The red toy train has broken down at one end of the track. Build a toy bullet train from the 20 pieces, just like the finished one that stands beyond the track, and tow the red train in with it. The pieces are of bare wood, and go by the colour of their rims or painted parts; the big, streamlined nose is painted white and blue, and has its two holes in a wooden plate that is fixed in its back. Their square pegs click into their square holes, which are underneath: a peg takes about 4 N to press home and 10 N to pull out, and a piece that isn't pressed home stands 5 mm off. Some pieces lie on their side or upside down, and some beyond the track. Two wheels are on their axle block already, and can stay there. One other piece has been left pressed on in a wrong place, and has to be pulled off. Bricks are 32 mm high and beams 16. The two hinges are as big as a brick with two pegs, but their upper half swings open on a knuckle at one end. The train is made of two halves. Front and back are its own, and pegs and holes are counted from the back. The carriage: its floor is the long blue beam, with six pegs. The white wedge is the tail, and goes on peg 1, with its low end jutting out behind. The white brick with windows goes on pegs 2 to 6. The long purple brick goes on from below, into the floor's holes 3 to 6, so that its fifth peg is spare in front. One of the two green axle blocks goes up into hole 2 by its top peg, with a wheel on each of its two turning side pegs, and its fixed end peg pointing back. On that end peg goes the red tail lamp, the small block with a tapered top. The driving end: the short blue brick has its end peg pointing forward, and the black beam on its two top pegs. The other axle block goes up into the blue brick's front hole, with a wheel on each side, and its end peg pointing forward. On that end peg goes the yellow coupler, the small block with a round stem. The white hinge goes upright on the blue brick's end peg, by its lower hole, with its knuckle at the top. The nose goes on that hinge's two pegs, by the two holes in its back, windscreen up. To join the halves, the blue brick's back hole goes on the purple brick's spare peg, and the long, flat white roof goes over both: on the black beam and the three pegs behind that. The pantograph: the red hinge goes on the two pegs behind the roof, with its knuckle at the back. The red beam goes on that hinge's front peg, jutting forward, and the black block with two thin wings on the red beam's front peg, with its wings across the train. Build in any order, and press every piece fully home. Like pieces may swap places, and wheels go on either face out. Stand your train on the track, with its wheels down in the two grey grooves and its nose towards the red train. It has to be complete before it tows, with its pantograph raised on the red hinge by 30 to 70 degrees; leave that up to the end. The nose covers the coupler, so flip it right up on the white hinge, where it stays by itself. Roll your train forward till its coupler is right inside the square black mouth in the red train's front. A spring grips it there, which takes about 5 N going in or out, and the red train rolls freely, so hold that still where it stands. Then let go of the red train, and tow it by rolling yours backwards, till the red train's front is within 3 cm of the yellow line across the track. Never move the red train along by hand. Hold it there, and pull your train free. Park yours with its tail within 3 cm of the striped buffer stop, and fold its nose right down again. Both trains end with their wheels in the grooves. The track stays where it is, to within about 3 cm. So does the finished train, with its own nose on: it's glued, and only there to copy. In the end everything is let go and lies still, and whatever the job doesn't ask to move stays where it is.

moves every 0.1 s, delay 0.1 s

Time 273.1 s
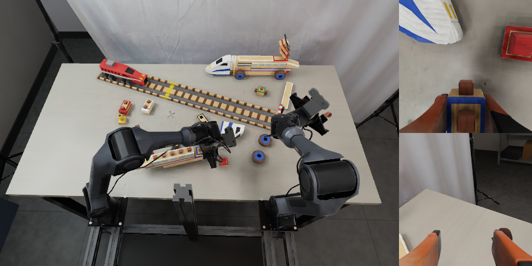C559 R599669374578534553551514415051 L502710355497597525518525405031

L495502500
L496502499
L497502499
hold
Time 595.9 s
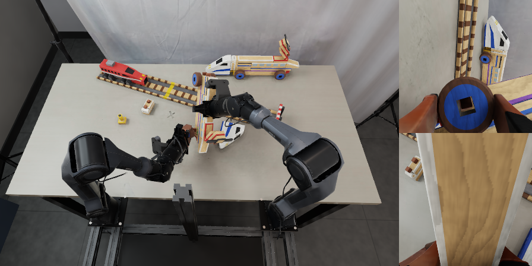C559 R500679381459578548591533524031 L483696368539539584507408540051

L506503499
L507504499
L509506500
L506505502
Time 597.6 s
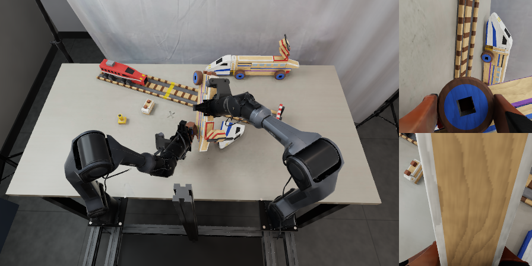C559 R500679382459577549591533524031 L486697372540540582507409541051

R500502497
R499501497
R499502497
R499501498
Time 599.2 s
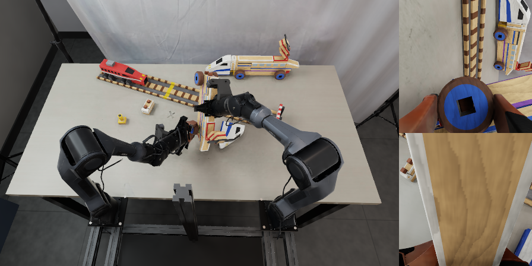C559 R501680382460578549592532524031 L487699374558547567521413544051

R497498499 L521503498498506496490
R498497500 L527504500499504494490
R496495501 L531504502500505492490
R493492501501501504490 L530502500502502492490
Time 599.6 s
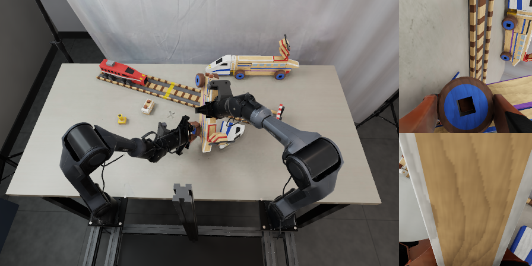C559 R503682382463580548593529525031 L490701374563549561521414547051

R489489500501501505490 L528499499504499494490
R486486500502502507490 L523495497504499498490
R483484500502502508490 L519493497503501502490
R482484500501503509490 L517492497502505502490
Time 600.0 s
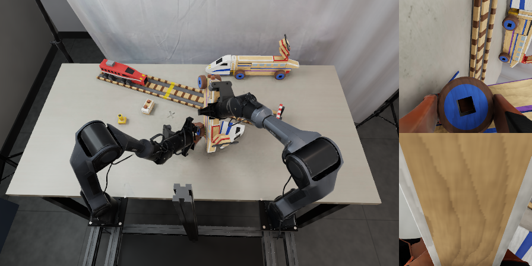C559 R506684382465581547593525526031 L494704375562547563517414548051

R482484500501503510490 L517492497501509501490
R481484499502502510490 L505488495502507500490
R480484499502502509490 L497485493503505500490
R481484499502501508490 L495484492504503500490
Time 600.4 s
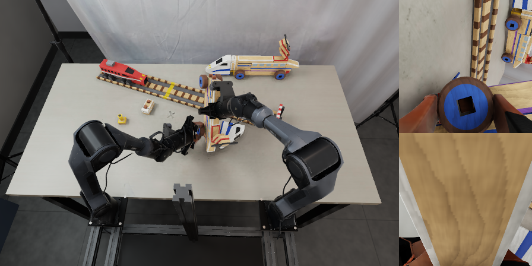C559 R506683382465581547593526524032 L493704375562549561520415549051

R483484500503501507490 L494483493504502499490
R487484503504501506490 L494482495504502499490
R490485505504501505490 L495482497504502498490
R493487506504501505490 L497483497504502498490
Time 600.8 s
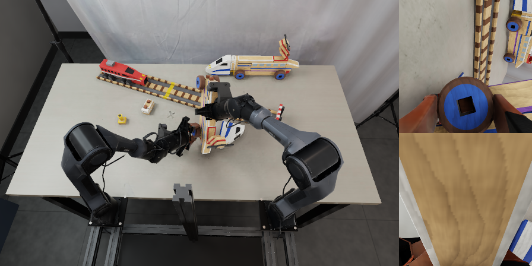C559 R502683380462581546592530523032 L489702373561551561522415548051

R495489507504500503490 L498484497504502498490
R498492506504500502490 L497486497503501498490
R500495505503500500490 L497488496502501498490
R503498505 L497490495
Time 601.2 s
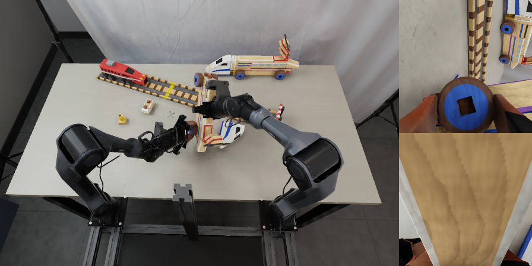C559 R500680381459578547591534523031 L487699374561549562521414547051

R504500505 L499492494
R505501504 L502494494
R506502504 L503495494
R505502504 L503495494
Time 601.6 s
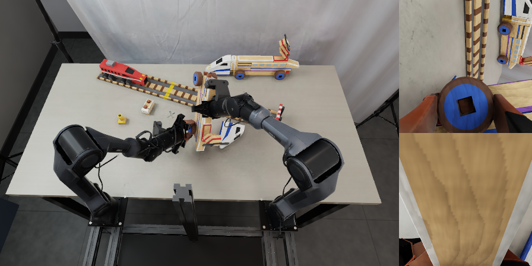C559 R499679381458577548591535523031 L486698374561548563521414546051

R505502503 L503495494
R504502502 L503495494
R503502502 L503496495
R503502502 L503497496
R503502502 L503497497
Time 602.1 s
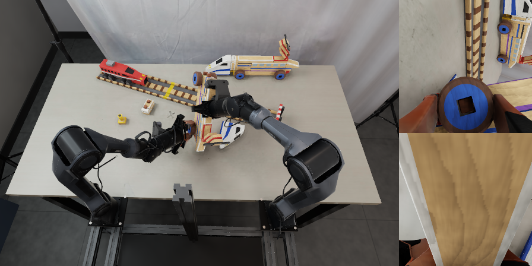C559 R499679381458577548591534523031 L486698374561548562521414546051

R503502502 L502497498
R502502502 L502498499
R502501502 L502498499
R502501502 L502498500
R502501502 L502498500
R502501502 L501498500
R502501502 L501498500
R501501502 L501498500
R501501501
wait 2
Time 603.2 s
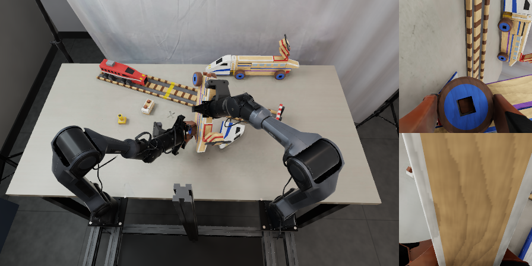C559 R499679381459577548591534524031 L486698373562548562521414546051

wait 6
L499501501501500501521
L499503501501501502521
L498505501500500502514
R497500494497500502490 L495510502498499504500
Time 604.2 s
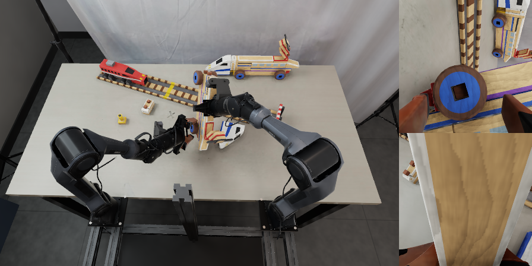C559 R501679383460577550592531525031 L487695372564545562520412543070

R496500493497500502490 L487506496498499504500
R496500494497500502490 L480502490498499505500
R497500494 L468494495504498507486
R497499495 L460490502509497511486
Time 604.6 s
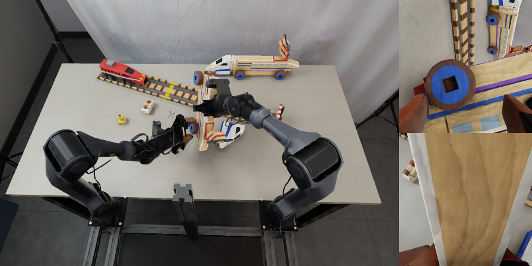C559 R500679382460577549591532524031 L486691371566542563520410540067

R498499497 L456487511513496513492
R499498498 L455486516515495514500
R499498500 L455488518515494515500
R500498500 L457488517516494516500
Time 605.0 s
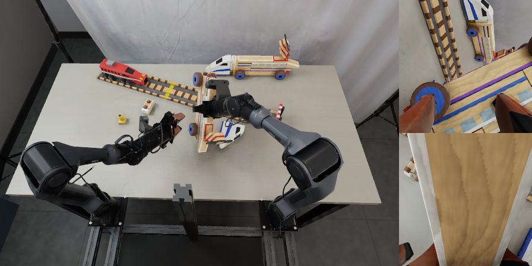C559 R500680381459578548591533524031 L475682373561534571526406522057

L458489516516494517500
L459489515515494517500
L459493514514493518500
L459495513513493519500
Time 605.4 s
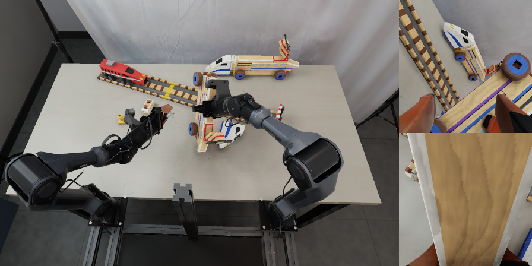C559 R500679381459577548591533524031 L465675377555526580536407505057

L459499512512492521500
L459502512510492521500
L459508511508491523500
L459512511506491523500
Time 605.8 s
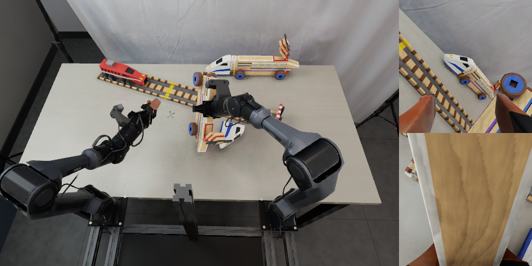C559 R500679381459577548591533524031 L453669381544518588554417489057

L460518510504491524500
L459522510502491524500
L460528510499491525500
L460534510496491525500
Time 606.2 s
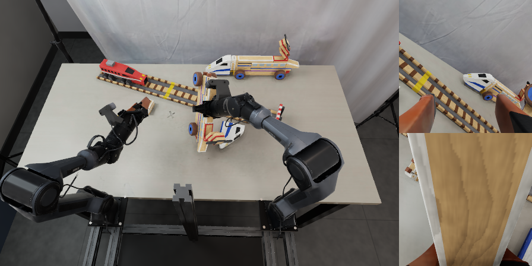C559 R500679381459577548591533524031 L442670384533516593573433486057

L460541508493492526500
L460545507491492525500
L461548505489493524500
L461550504488494523500
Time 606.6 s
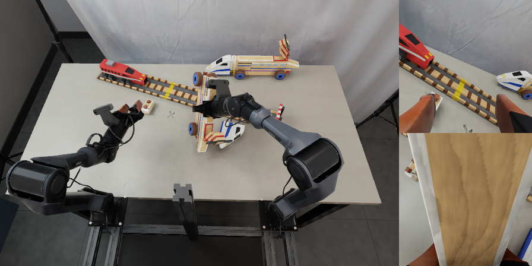C559 R500679381459577548591534524031 L432678388521523595589454491057

L470541502489495517500
L471542500488496516500
L468545499487495516500
L471541498488495514500
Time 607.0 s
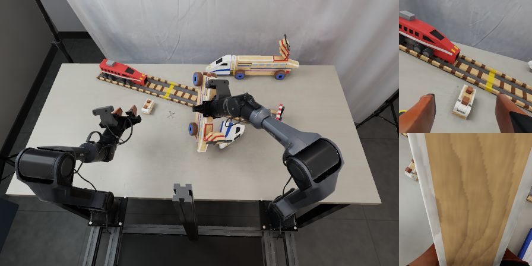C559 R500679381459577548591534524031 L426686389514531594595470496057

L471542496487496514500
L471542495487496513500
L472542494487497512500
L478535494489497509500
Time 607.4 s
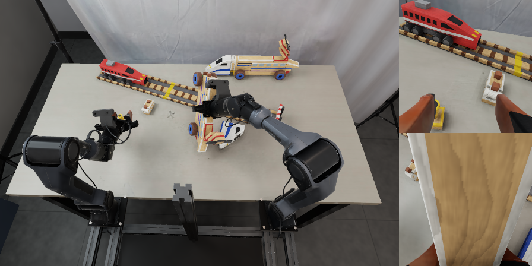C559 R500679381459577548591534524031 L418696390506540591599487500057

L481530496490497507500
L483528498491497505500
L483527499491497505500
L484524500492497504500
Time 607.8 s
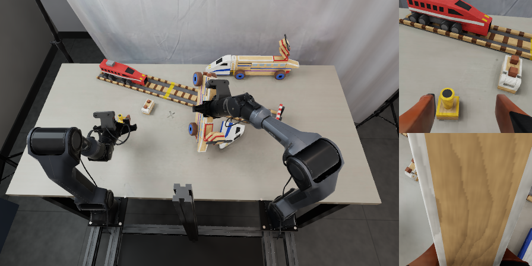C559 R500679381459577548591534524031 L415702390503545589600494500057

L485522501493497503500
L486521500493497503500
L487521500493497503500
L487521499493497503500
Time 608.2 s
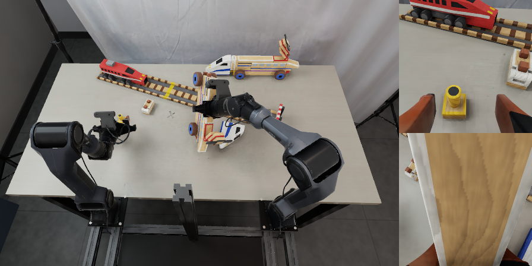C559 R500679381459577548591534524031 L413705392501547588600499500057

L487519499494497502500
L488517498494497501500
L489515497495496501500
L490514496495496500500
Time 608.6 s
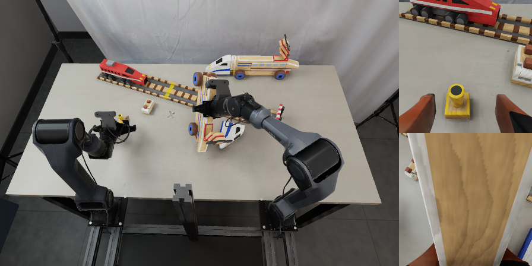C559 R500679381459577548591534524031 L412707392500548588600500500057

L490514496494497500500
L489514495494496500500
L492513496495497500500
L495509496496498500500
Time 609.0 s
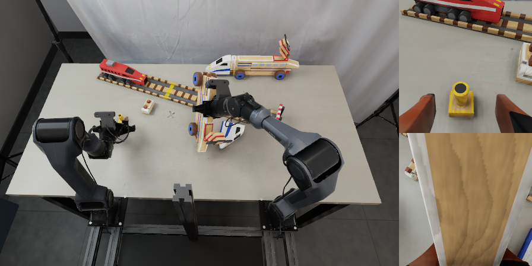C559 R500679381459577548591534524031 L411708392499549587600501501057

L496505498
L497502499
L499501499
hold
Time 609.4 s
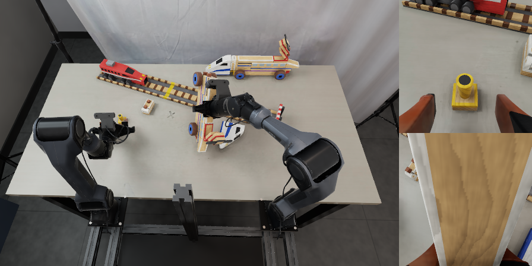C559 R500679381459577548591534524031 L410710392498552585600501502057

hold
hold
hold
L500503508500501500480
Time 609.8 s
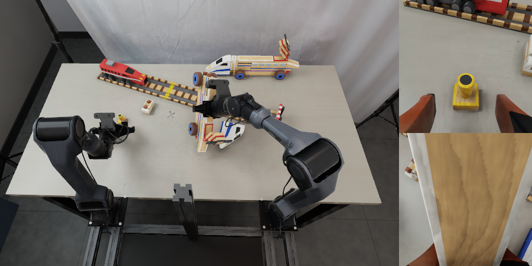C559 R500679381459577548591534524031 L410710392497552585600501503057

L500506513500501500480
L500507516501501500490
L500506515
L500504513
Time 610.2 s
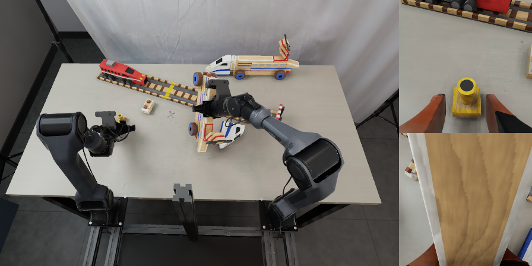C559 R500679381459577548591534524031 L409713395497553585600501503038

L501502510
L501501509
L501501509
L501501510
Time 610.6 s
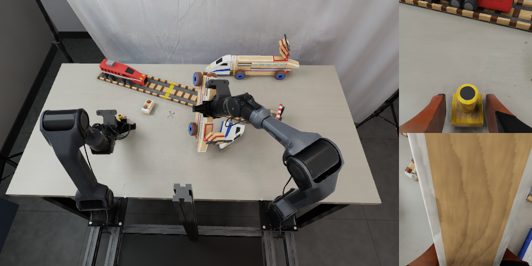C559 R500679381459577548591534524031 L409715398497553585600501503037

L502501509
L502500507
L502499505
L501498504501502500469
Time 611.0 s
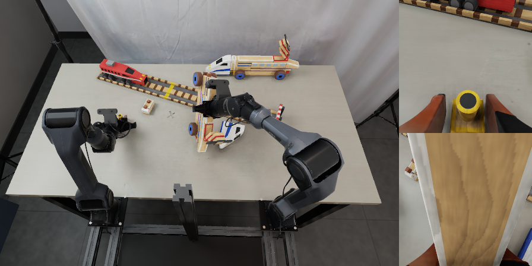C559 R500679381459577548591534524031 L409716400497553585600501503037

L501498503501502500469
L502498502501501500483
L502498501501501500490
L502498501501501500490
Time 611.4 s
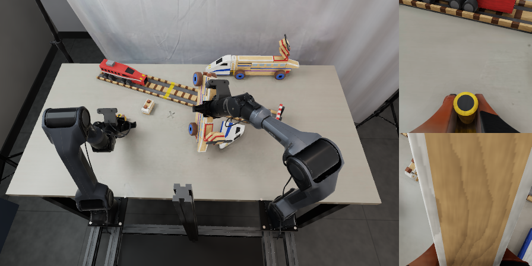C559 R500679381459577548591534524031 L409716400497553585600501502016

L502499501501501500490
L501499501
L501499501
hold
hold
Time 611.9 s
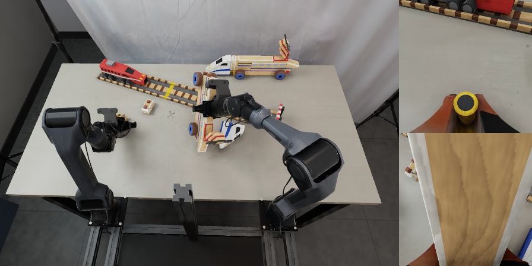C559 R500679381459577548591534524031 L409716401498552585600501502016

hold
hold
R496486500505494497490 L501488501
R493473500510488494490 L501477501
R491463500514484491490 L510466507500498492490
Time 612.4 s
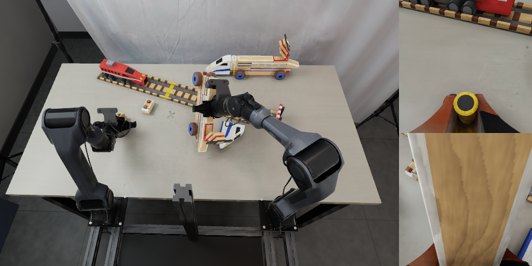C559 R499678381459577548591532527031 L409714401498552585600501502016

R489460499515482489490 L518460512501495485490
R491465497514481487490 L528462514500494479490
R493471496513481486490 L533466513499494477490
R496478494512482484490 L534472510497492475490
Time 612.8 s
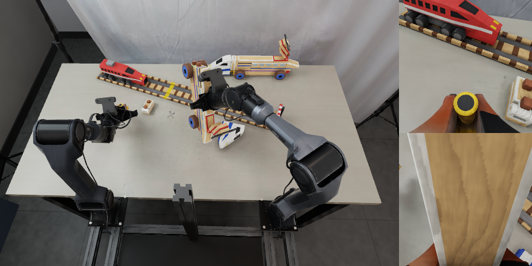C559 R497666382457574551586517547031 L415701405502551586599487505016

R498483493511482483490 L535475508496492475490
R501491491509483482490 L536480505494492475490
R504497490507483481490 L537483503492493475490
R507506488505484480490 L538487499490494475490
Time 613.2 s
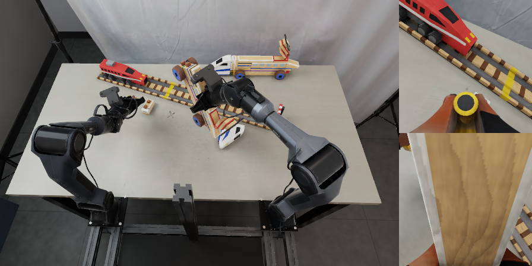C559 R497661380461577550576497564031 L427694408509553584592463513016

R510513487503484479490 L539490497489494476490
R513520485501485479490 L539494493487494477490
R516526484499485478490 L540497490486494478490
R519532481496486478490 L539501487485494479490
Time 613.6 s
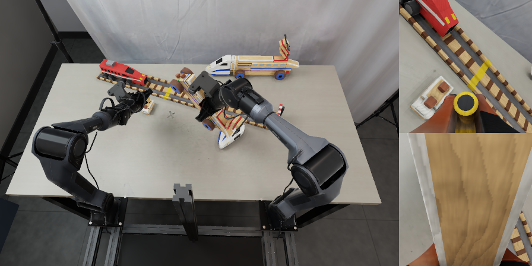C559 R500665376469583546562481576031 L439691408518560578579444525016

R522537479494486477490 L539503485483494480490
R524539478492487477490 L538506482482494482490
R525540477492487477490 L537509479481494484490
R519531483493491483490 L527509483485495488490
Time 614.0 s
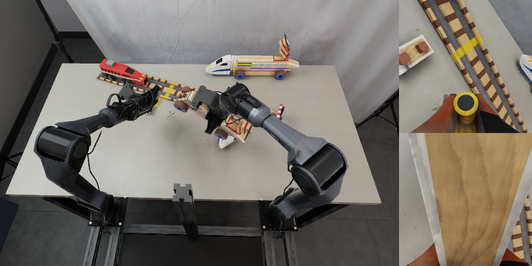C559 R506674370481591537545475586031 L450692404526568568565435540016

R521532483492491483490 L525512481484495490490
R523535481491490482490 L527515478483496491490
R521530483492492484490 L523513480486497493490
R524533480490491482490 L523514477484496493490
